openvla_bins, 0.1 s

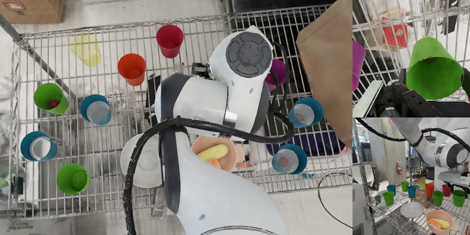R 105 -111 812, 0 -5 100, -100 -5 -1, 74. Camera 855, 0 -26 -97

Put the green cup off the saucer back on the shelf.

128 128 129 128 128 128 97
